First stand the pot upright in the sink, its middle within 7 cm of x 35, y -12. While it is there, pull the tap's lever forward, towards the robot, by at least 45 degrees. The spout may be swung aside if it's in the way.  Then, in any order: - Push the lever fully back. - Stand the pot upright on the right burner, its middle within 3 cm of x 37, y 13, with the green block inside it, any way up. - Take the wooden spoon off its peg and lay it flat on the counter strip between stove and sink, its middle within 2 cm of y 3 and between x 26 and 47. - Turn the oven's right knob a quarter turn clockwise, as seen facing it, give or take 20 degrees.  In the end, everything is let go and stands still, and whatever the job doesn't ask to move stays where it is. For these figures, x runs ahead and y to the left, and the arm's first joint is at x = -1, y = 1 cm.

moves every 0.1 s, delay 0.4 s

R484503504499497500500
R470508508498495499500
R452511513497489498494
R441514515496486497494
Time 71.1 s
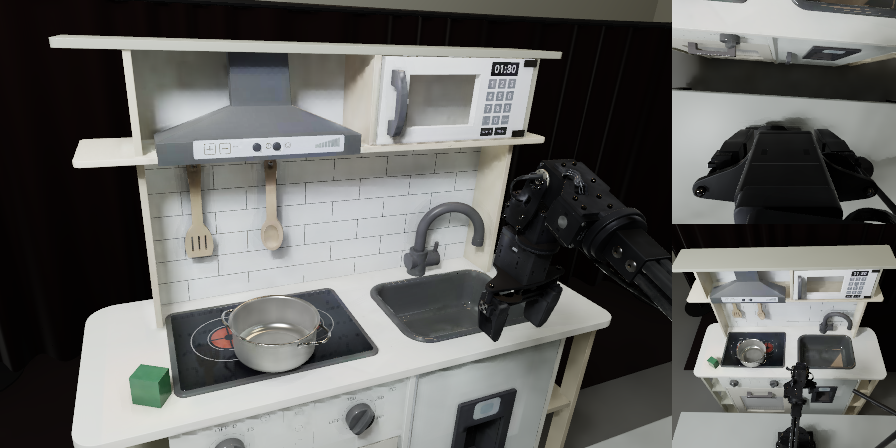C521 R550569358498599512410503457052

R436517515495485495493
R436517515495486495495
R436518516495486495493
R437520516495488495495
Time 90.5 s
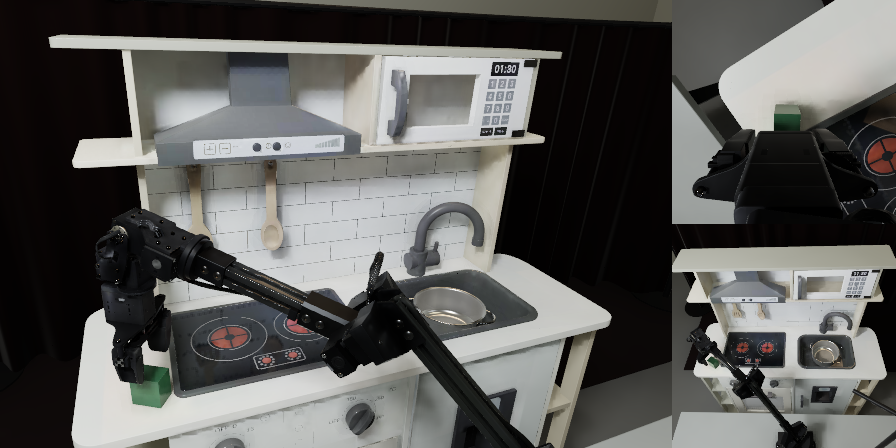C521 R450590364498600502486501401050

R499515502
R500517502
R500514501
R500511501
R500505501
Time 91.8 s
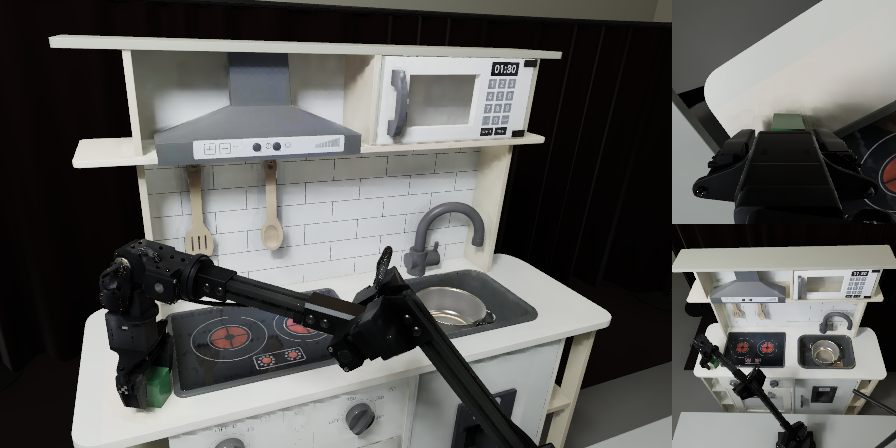C521 R449599364499600501485501401050

R500501500500500500460
R500499500500500500465
R499499500500500500476
R500500500499500500476
R500501500500500500476
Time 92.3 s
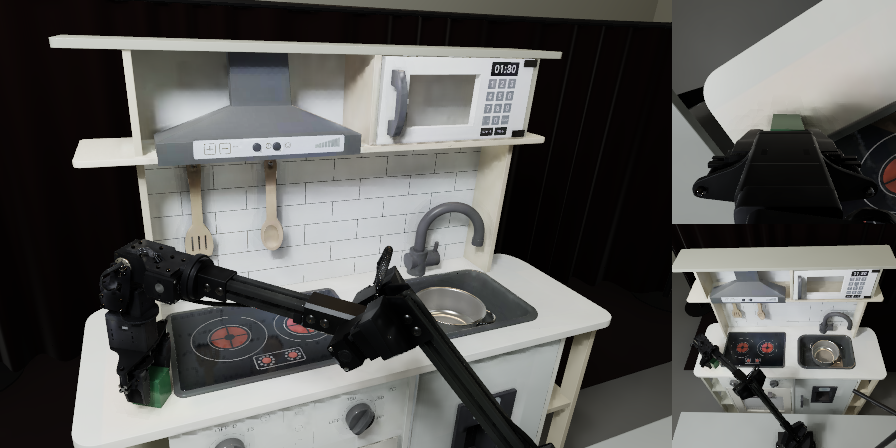C521 R449599364499600501485501401026

R503492502500501499490
R506483504500502500490
R521482514500507500490
R535482523500511501490
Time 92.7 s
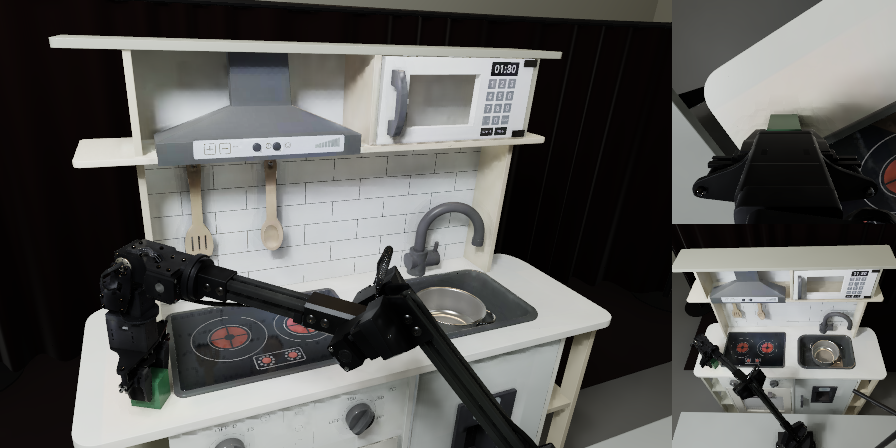C521 R449599364499600501485501401026

R549485532501516501490
R556490538501519502490
R559491538501520502490
R559492539501520502490
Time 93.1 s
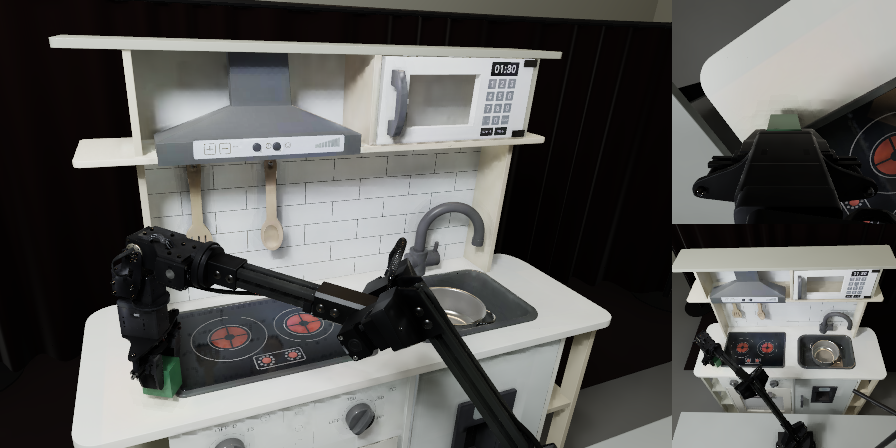C521 R457594368501600500479500402026

R559493539502520502490
R560495539501520501490
R561495539501520500490
R561496540501520500490
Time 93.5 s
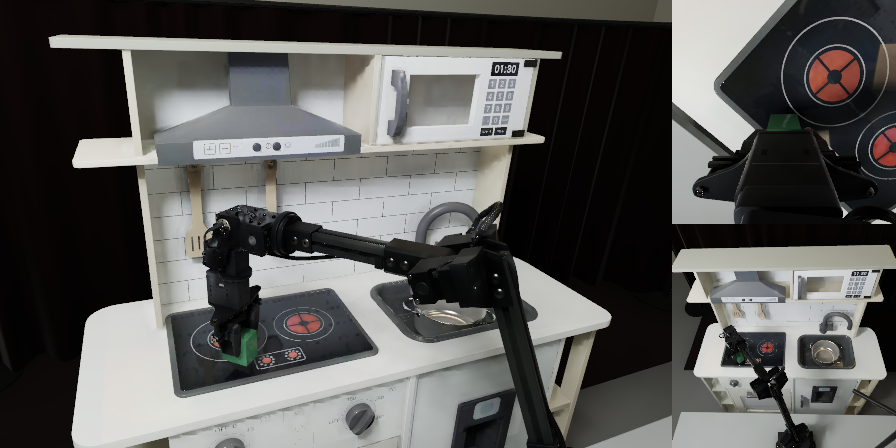C521 R479593382500600500455500411026

R561498539501520501490
R562498539501520500490
R563498538501519500490
R563499537501519500490
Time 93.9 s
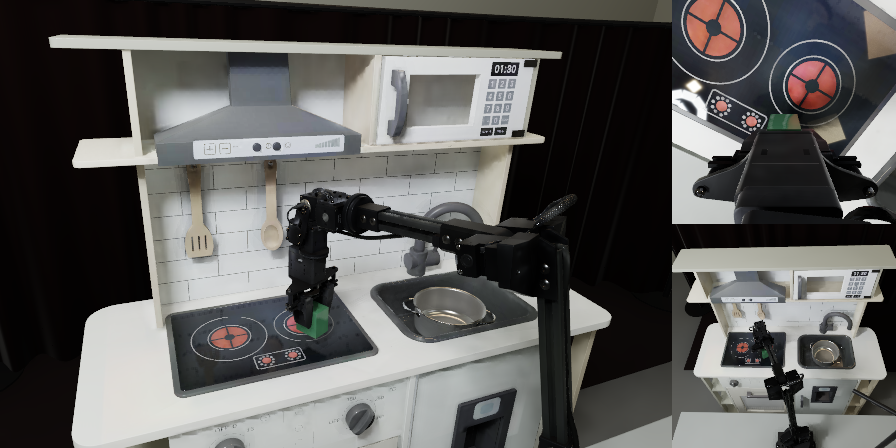C521 R501592397500600500433500426026

R563500538500520499490
R563501538500520499490
R558508533499517499490
R553514528499515499490
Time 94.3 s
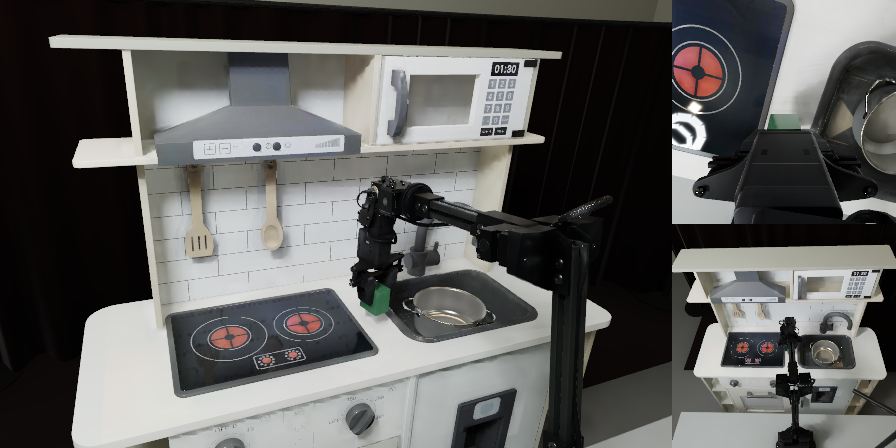C521 R524591412498600502416500446026

R538528519498511499490
R525539512498506499490
R513541506
R507539501
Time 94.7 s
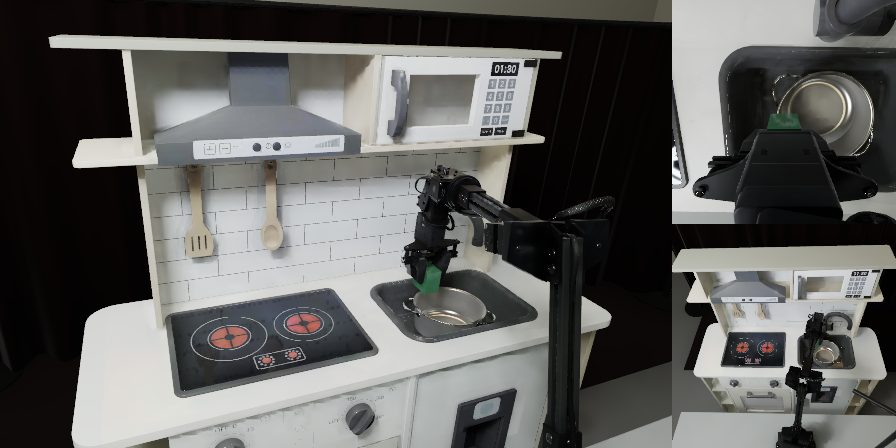C521 R546592426498600504405500467026

R503527500
R502517499
R502508500500499499518
R502504499500499499518
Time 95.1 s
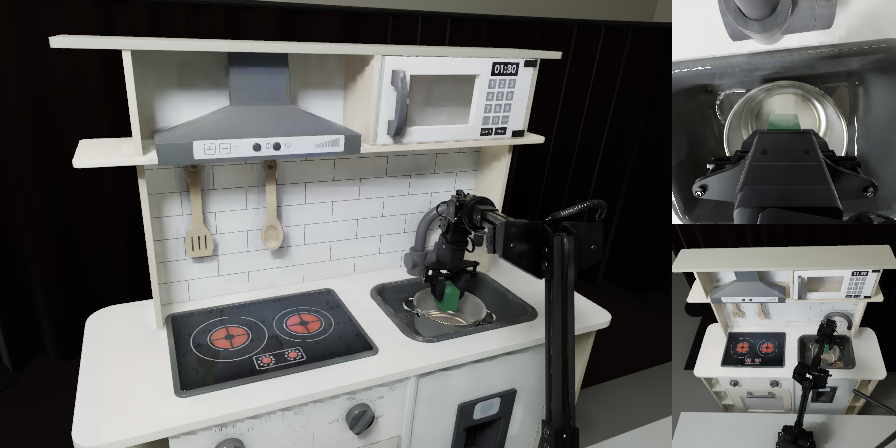C521 R552606430499600503404499473026

R502502500500499499514
R502501500
R502501500
hold
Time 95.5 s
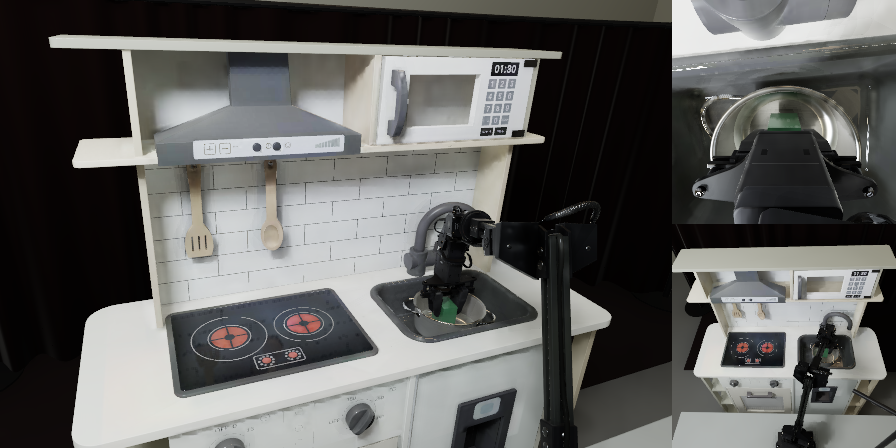C521 R552610430499600502404499473041

hold
hold
hold
hold
hold
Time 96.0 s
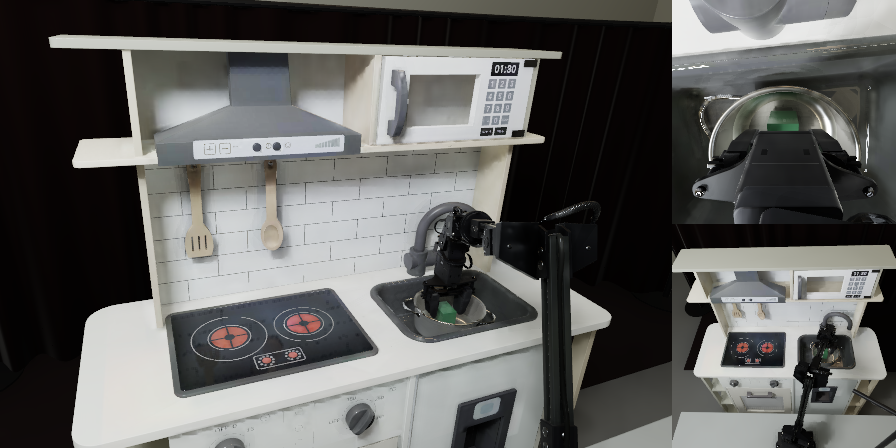C521 R552611430499600502404500473043

R500491500
R500481500
R498471499502502497500
R497466500504504494500
R492466499511509485495
R487471498516512478495
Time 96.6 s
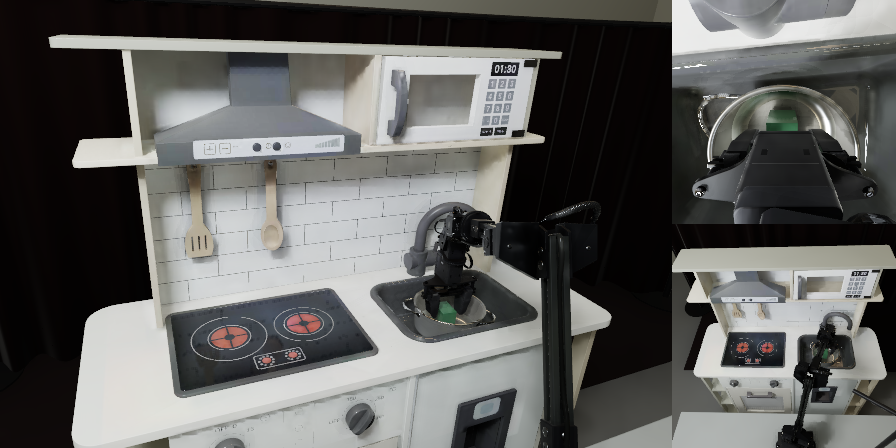C521 R552610430499600500404500472043

R474471499523509477500
R468472501529508478500
R459468501533504484500
R452466503536499488500
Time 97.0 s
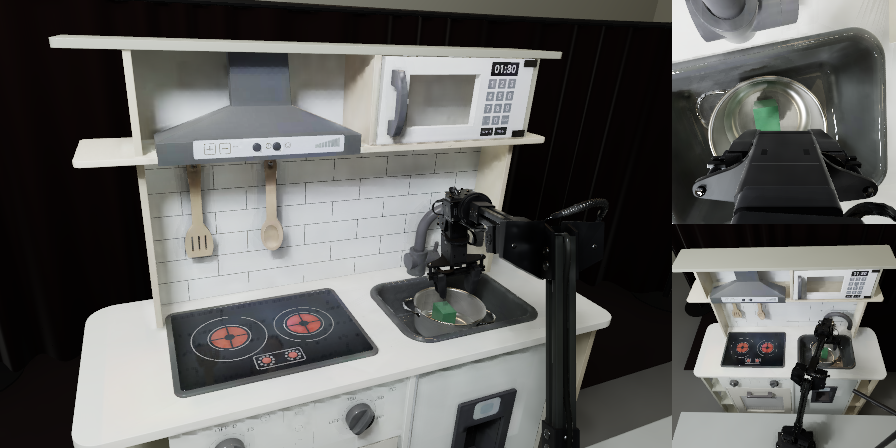C521 R554598429522597511403523489039

R443465502538494494500
R437467500538489499500
R431469496536484504500
R428471491533481508500
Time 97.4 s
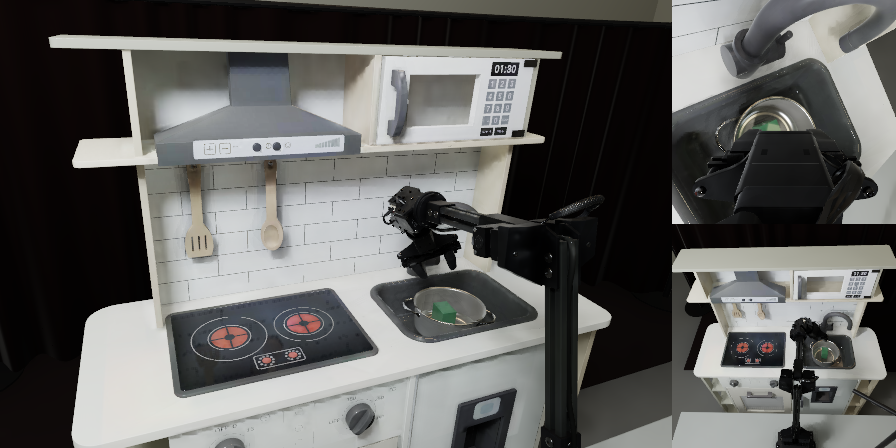C521 R543586431551573547414547520038

R427474485529479511500
R427478482525477513500
R429482476521474514500
R431485471518473514500
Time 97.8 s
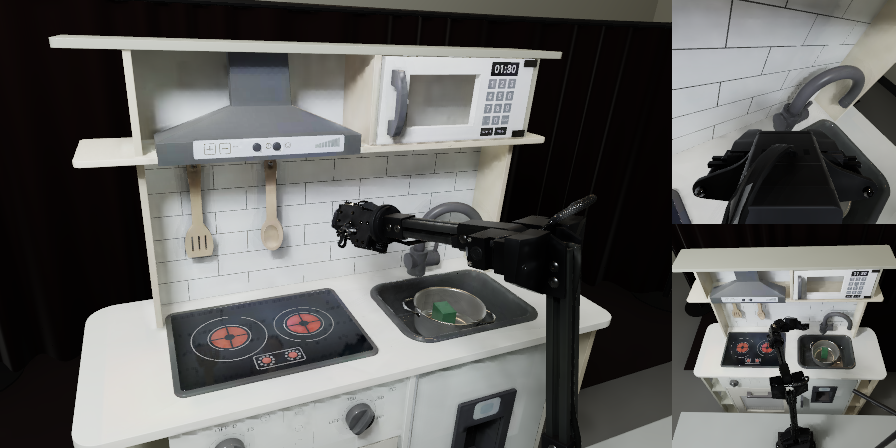C521 R519573432538537584409530528038

R443490473513477512500
R452492476510481510500
R473496485504490505500
R490501493500496501500
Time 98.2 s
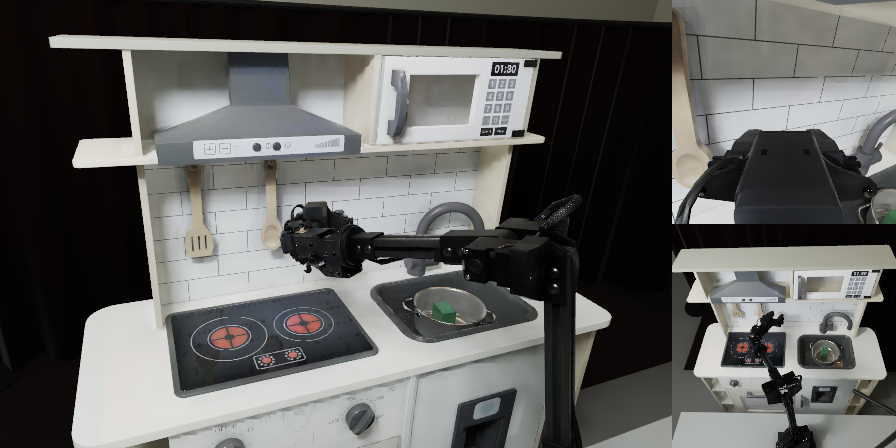C521 R492565424502509600400505502038

R497501498
hold
hold
R498500498
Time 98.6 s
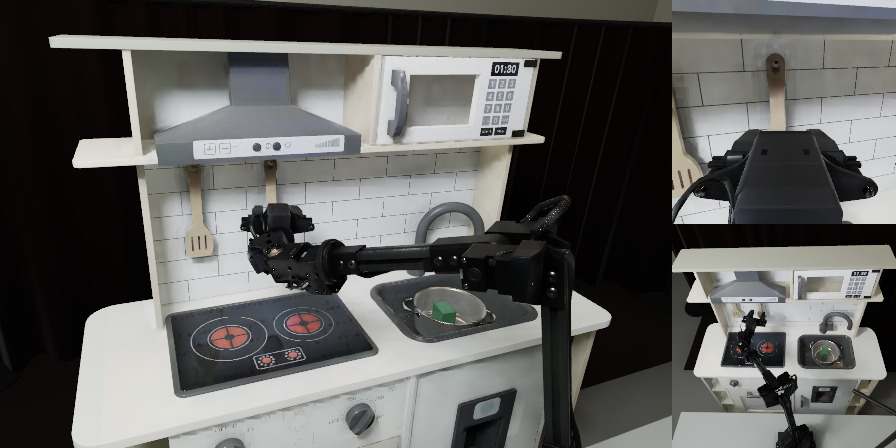C521 R480562418485499599401497485038

hold
R497501506
R496502512
R495503518
R496501522
R499502521
R501501517
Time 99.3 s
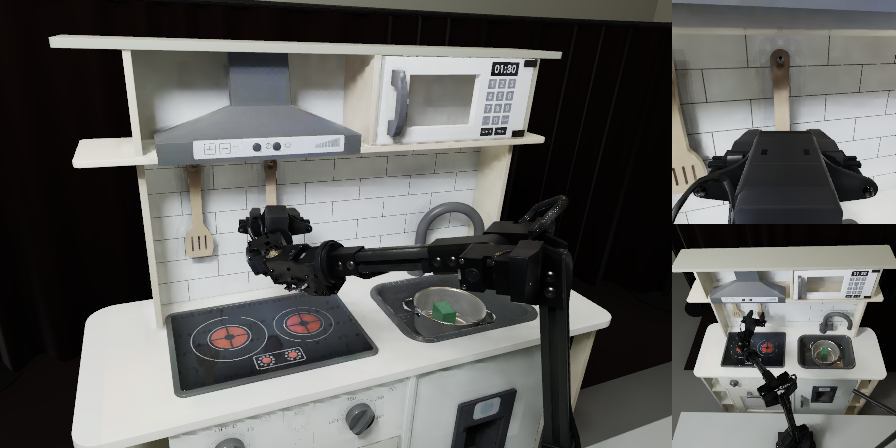C521 R478563419483501599401497483038

R501499509500501500462
R501499504500501499462
R501499502500501500478
R500499501500500500485
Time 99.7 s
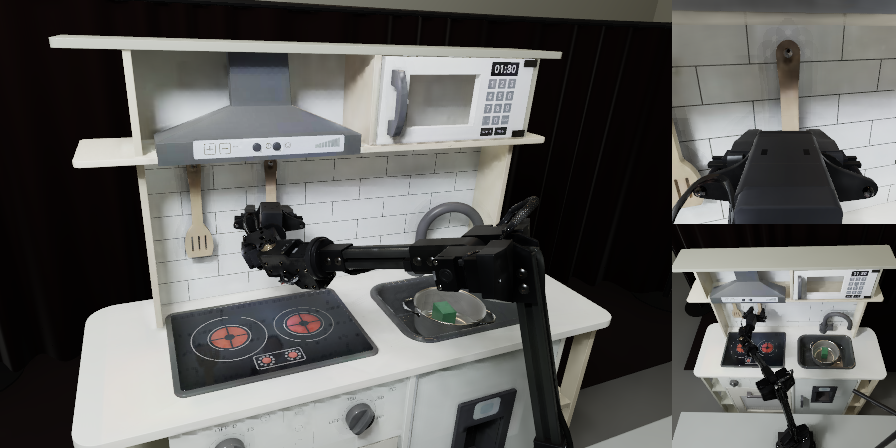C521 R476564426483500599402495483038

R500498501501500500485
R501498501500501501485
hold
hold
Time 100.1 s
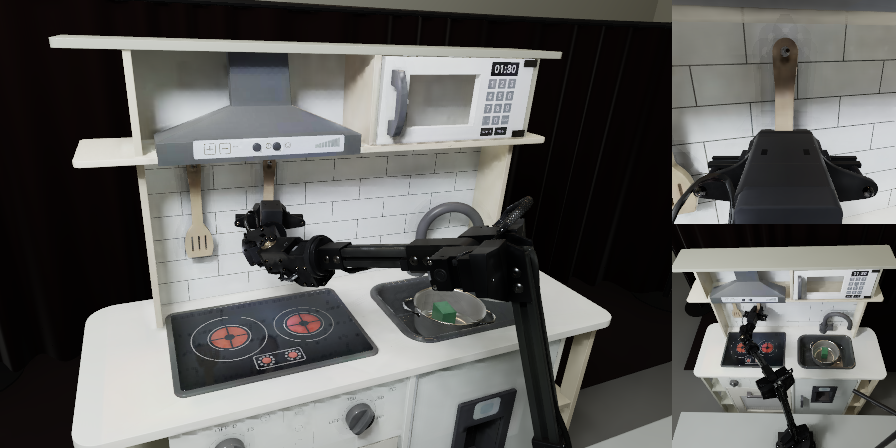C521 R476564427484500599401497484016

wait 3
R501498495
R502497489
R506501482495498498490
R514504479490499497490
R521508480480498497490
R526511485473496494490
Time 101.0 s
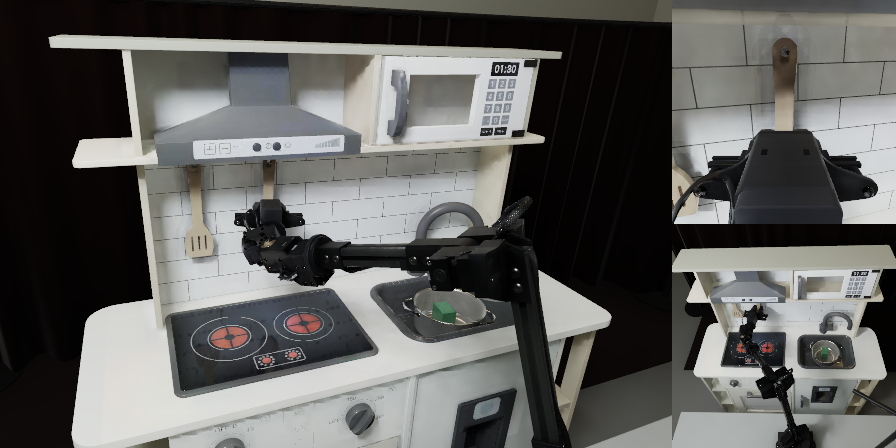C521 R477564427484500599401497484016

R531508488471496494490
R535509492470498495490
R537511495470499495490
R537512495469499493490
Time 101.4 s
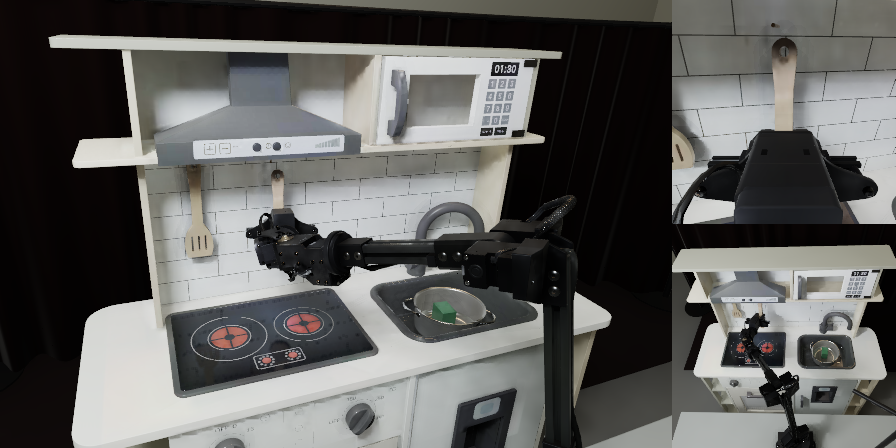C521 R483569418481529594402503479016

R537511495469500493490
R537511496470500493490
R536514495469499492490
R536516496468500492490
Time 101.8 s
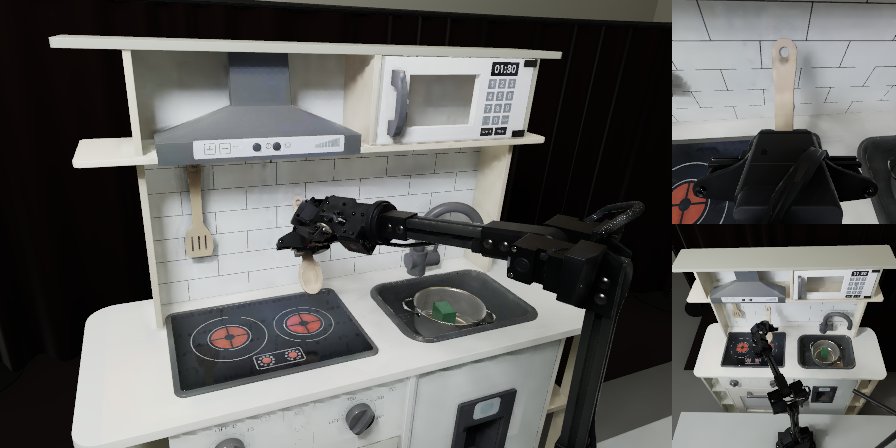C521 R495577414482571568405505470016

R533522496470500492490
R530526495473500493490
R522533495482500495490
R515539495490501497490
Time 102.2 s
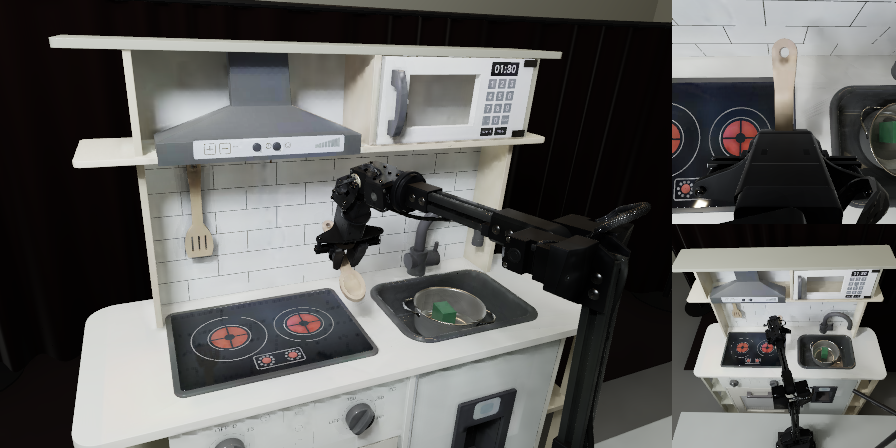C521 R509581411491595530407503464016

R508537494494500499490
R503533496497500500490
R501523497
R501515497
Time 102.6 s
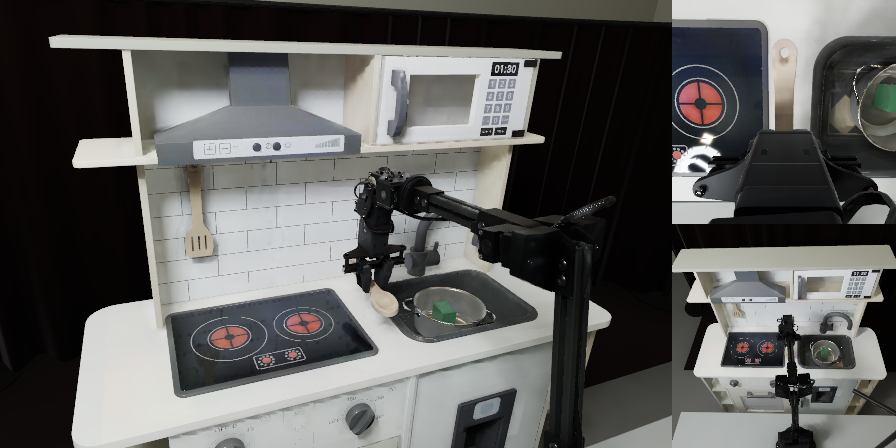C521 R519592409500600505407502463016

R500507498499501501517
R500505498499501501517
R500505498499501500513
R500503498
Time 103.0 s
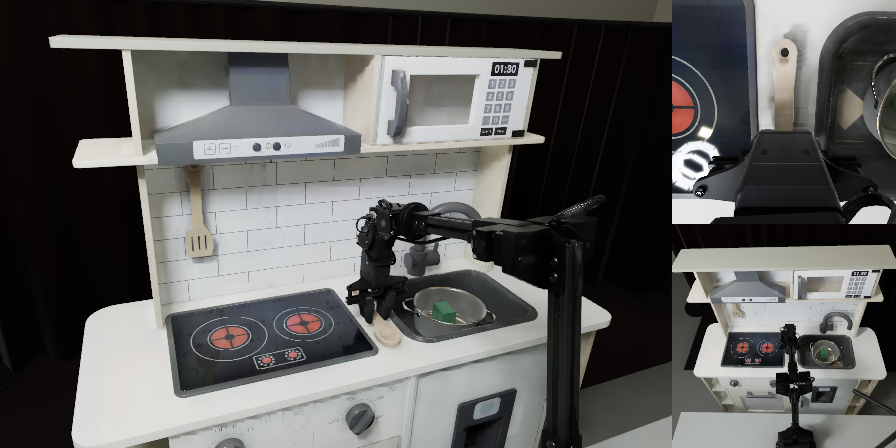C521 R519601409500600503407501462016

R500502498
R500503498
R500501498
hold
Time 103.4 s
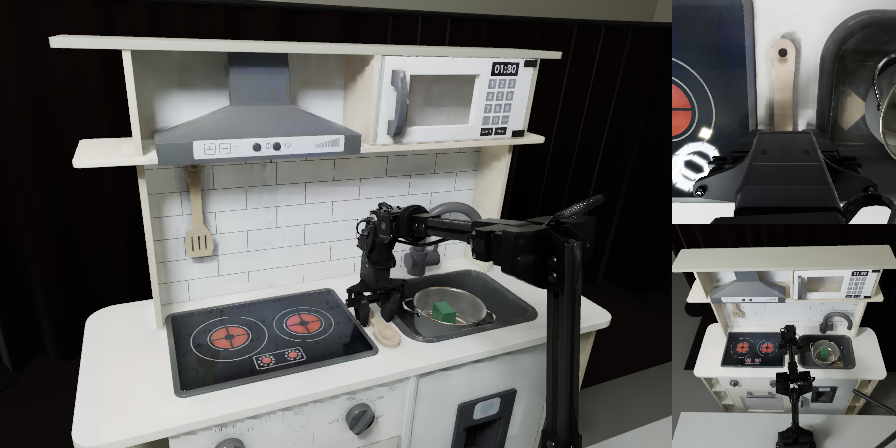C521 R519602409500600503407501463032

hold
hold
hold
R500494499
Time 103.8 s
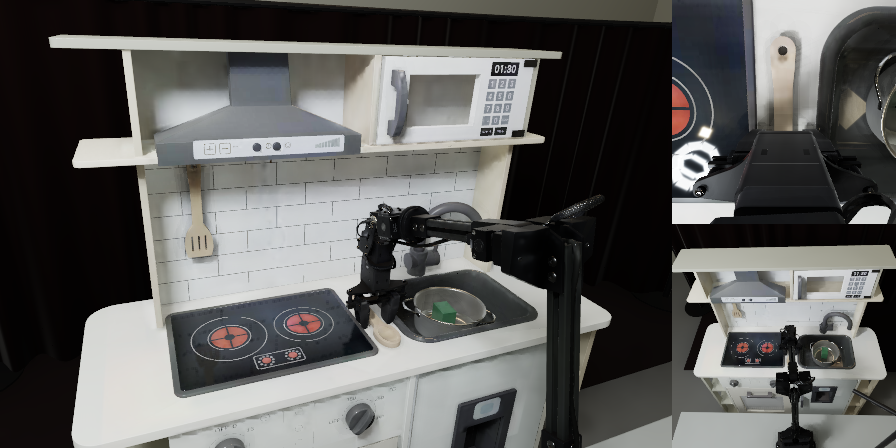C521 R519603409500600503407501463032

R499486500
R506480503
R512477505
R526484511501494501500
R538492514501488501500
R544503515500481500500
R545509516501473500500
R538511514501476500500
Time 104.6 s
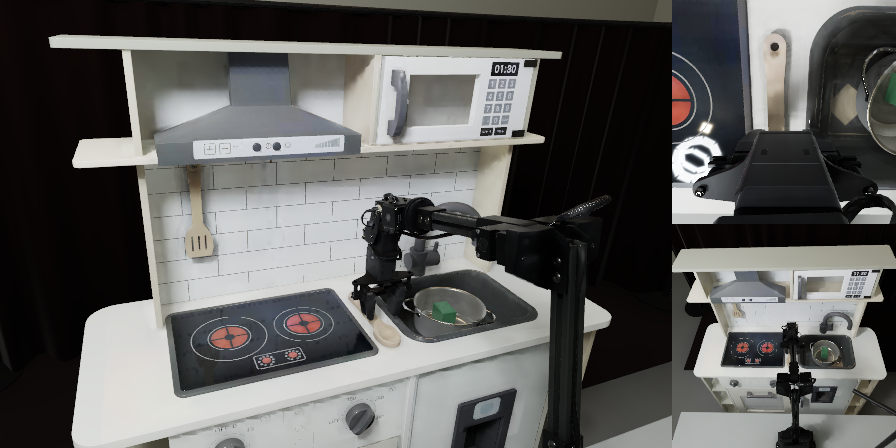C521 R524598410500600501410500457032

R532511511500480499500
R518507506499490499500
R508503502
R502500501
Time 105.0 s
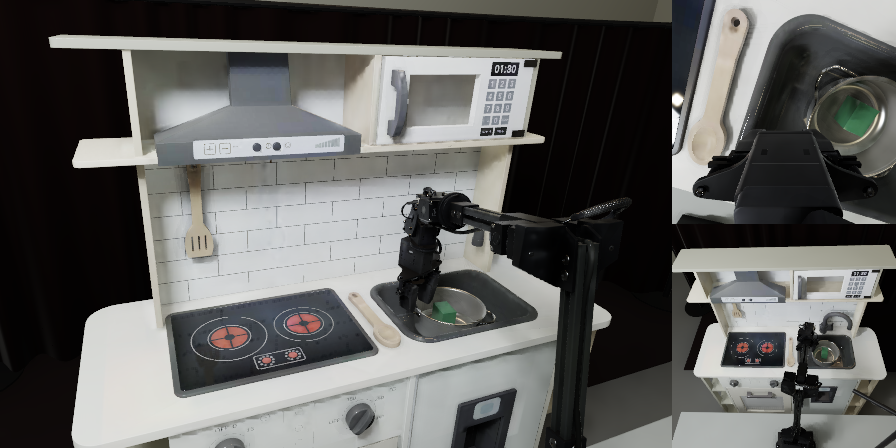C521 R539599416499600504431502428032

hold
hold
hold
hold
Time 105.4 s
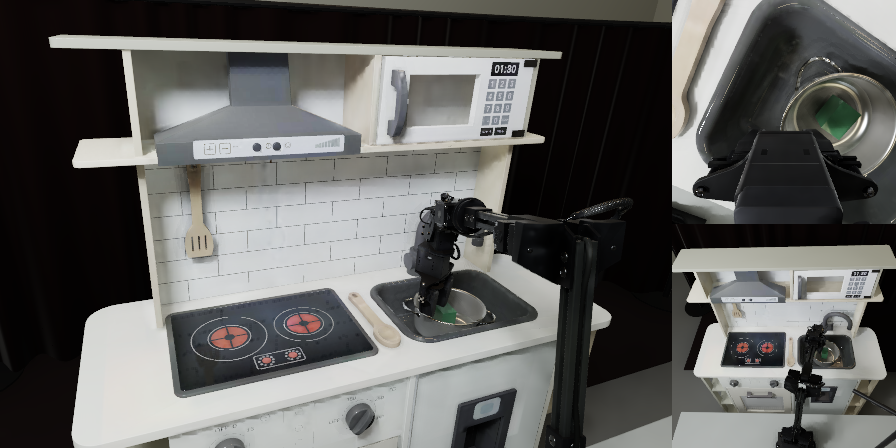C521 R543601417500600502438502422032

R501505501
R501511501
R500517500
R500520499
R501518499
R501514499
R501508499
R501503499
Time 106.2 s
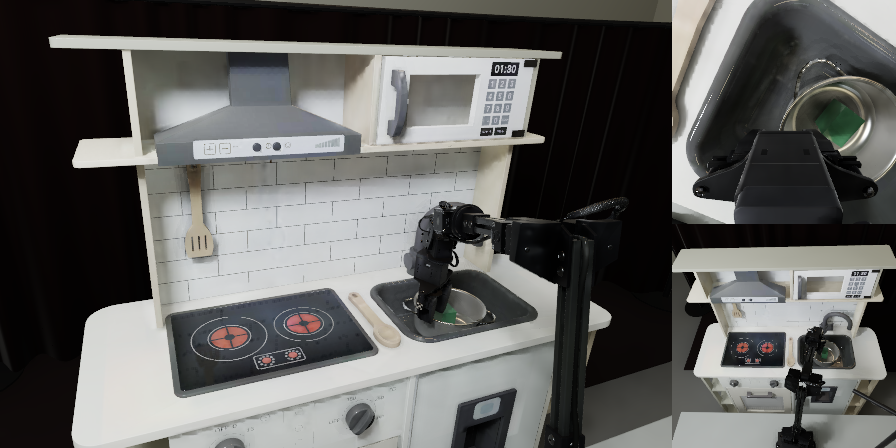C521 R543606418499600503438502422032

hold
hold
hold
hold
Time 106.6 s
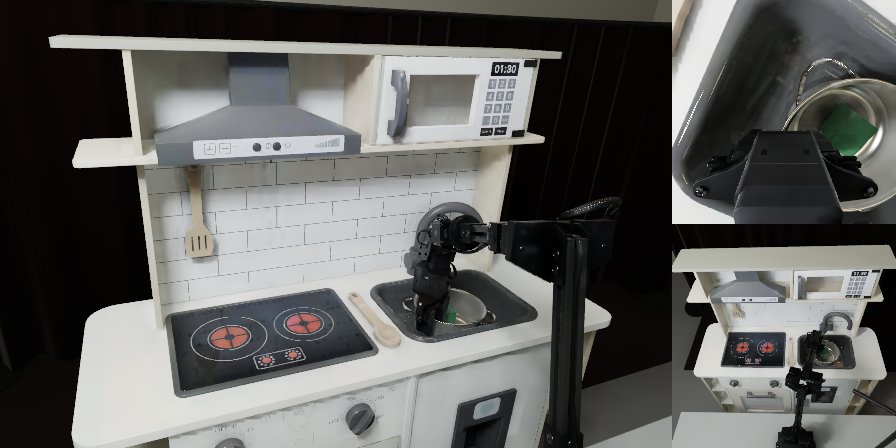C521 R543610418500600503438502422032

hold
R500500500500500500468
R500500500500500500468
R500500500500500500483
R500501500500498500494
R499502500500498500494
R498502500500499500494
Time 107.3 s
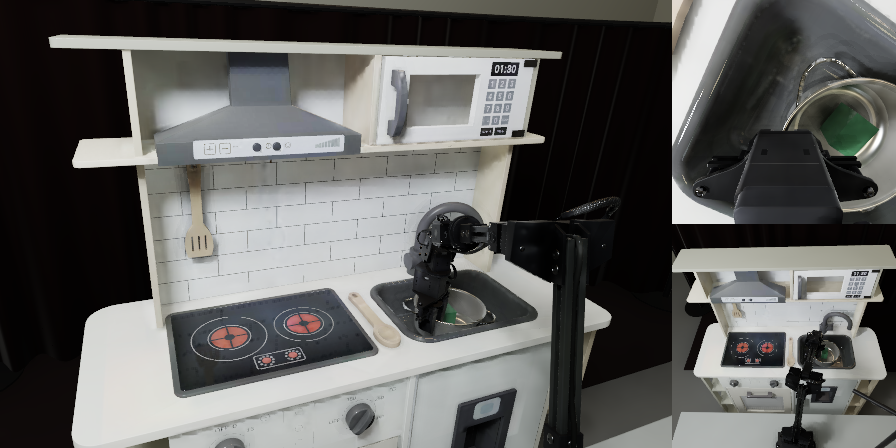C521 R545609418500600503436503423007

R498489499
R498477499
R497461499
R496449501
R488447500504500501495
R481453496504500501495
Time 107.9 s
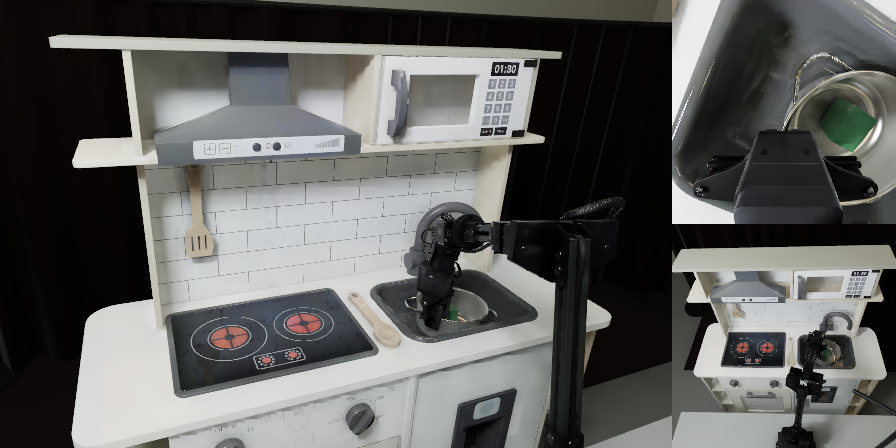C521 R545609417501600500437500422007

R464468488503501501495
R450479484503500501495
R440487479502498501495
R434490477502498501495
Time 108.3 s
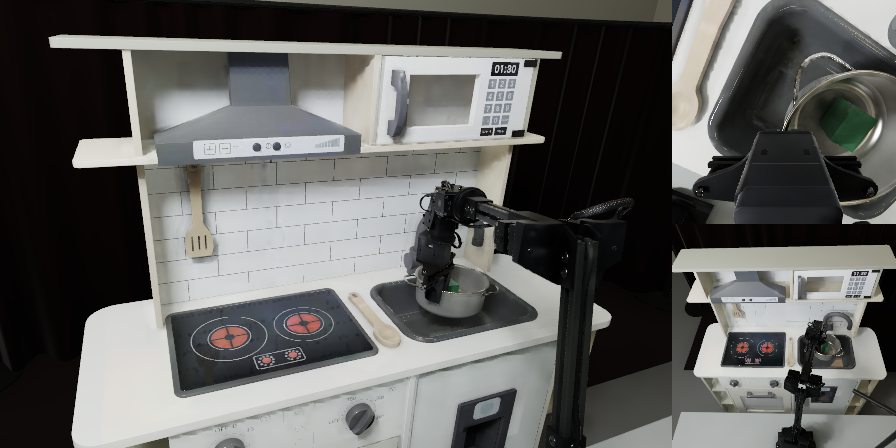C521 R542593416501600498438499422007

R433490476502498501495
R434492475502497501495
R435495475
R436496475
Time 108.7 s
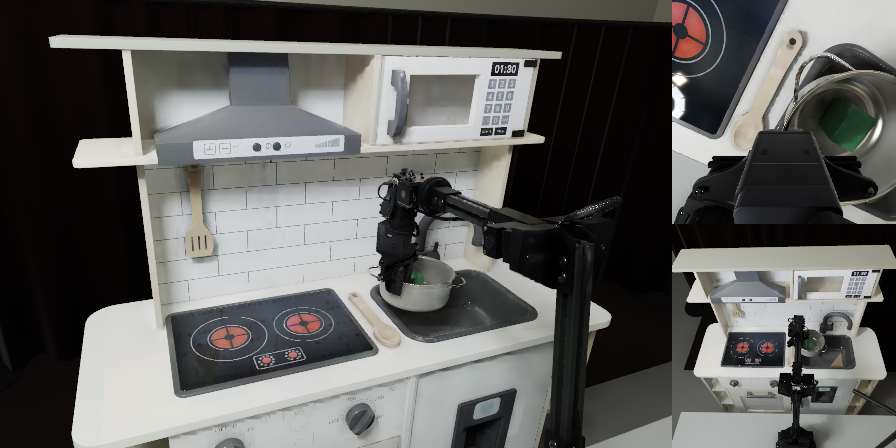C521 R521589409501600500436501423007

R447502478
R458506481
R474510487
R485512493
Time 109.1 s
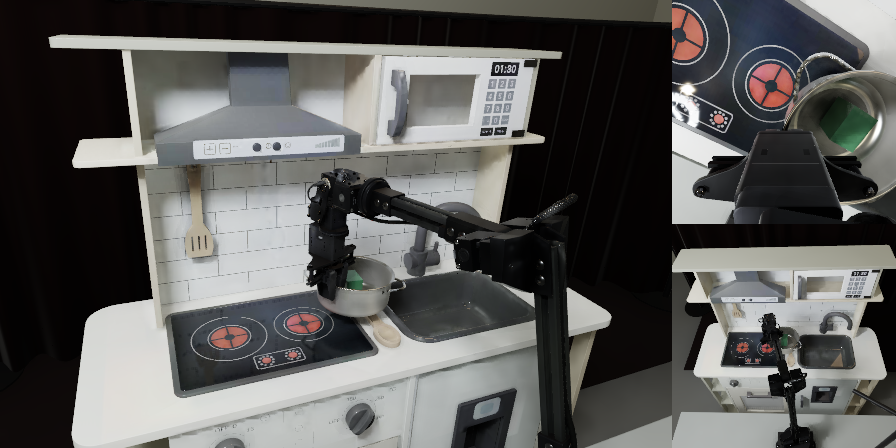C521 R496588400500600502437501423007

R493509497
R497505499
R499502499500501501524
R500501498500501501524
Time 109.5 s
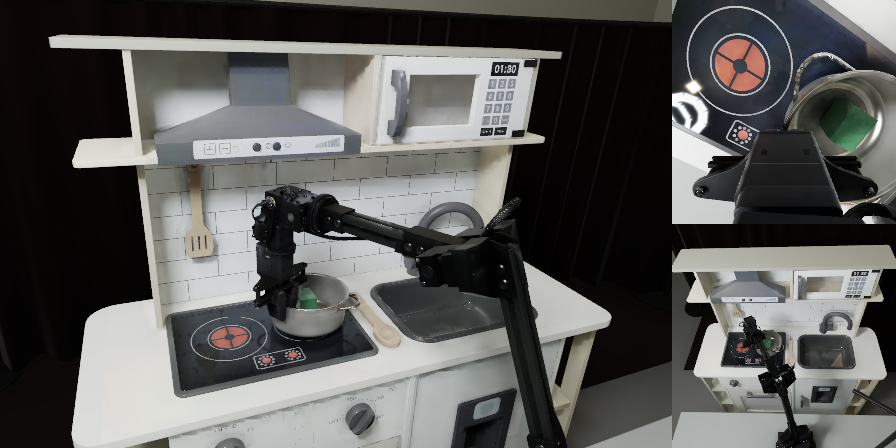C521 R484593395500600501439501421007

R499500498499501500516
R499497499
R499497499
R499496499
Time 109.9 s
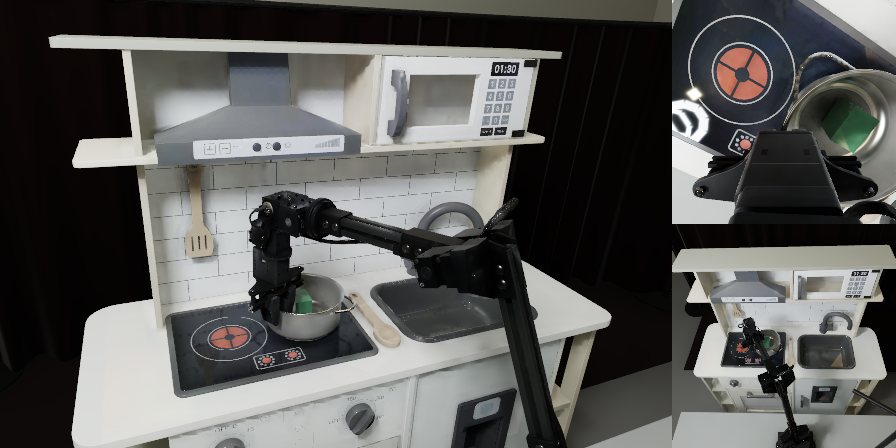C521 R484594395500600502438501422028

R500496499
R499498499
hold
hold
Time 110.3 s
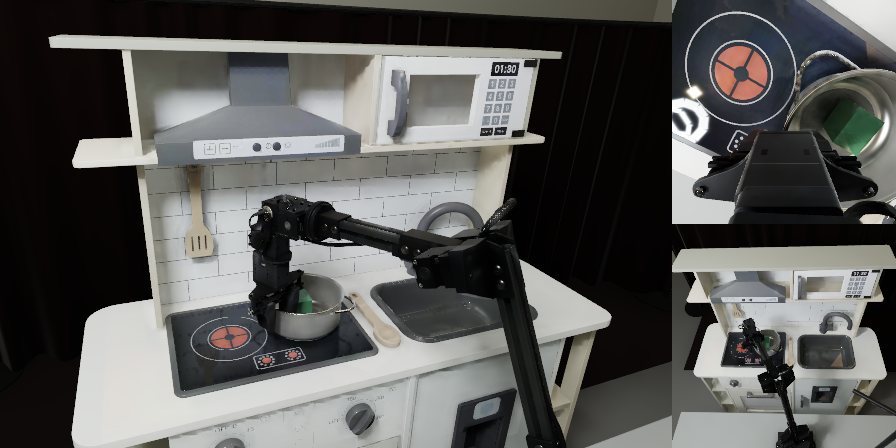C521 R483595395499600501438501422029

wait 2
R500489500
R500479500
R504475493504496498500
R508475485508491496500
R516483472516482490500
R523492462522474486500
R525500458523469485500
R528503460525468485500
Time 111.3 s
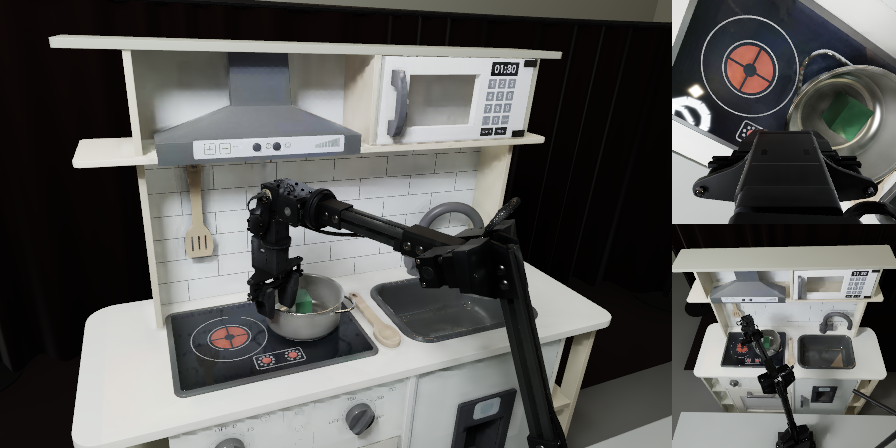C521 R484586392501600505441504419029

R529511465525468485500
R528516469525468486500
R527520476524468485500
R526523480523468484500
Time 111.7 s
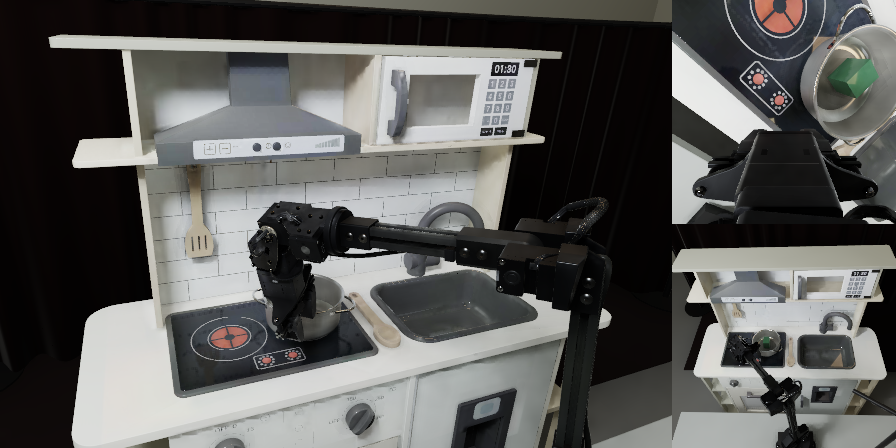C521 R496588378517590540480543412029

R522526486523469485500
R519528489523468484500
R515530493522469483500
R512531496522469482500
